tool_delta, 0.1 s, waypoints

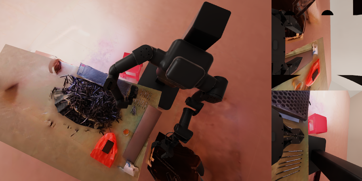R 9 1163 243, 20 77 61, 95 0 -30, 2. L 180 1032 -390, -54 54 -65, -78 -3 62, 108. Camera 1186, 0 98 18, 100 0 0

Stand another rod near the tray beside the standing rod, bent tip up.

R498500500500500500513
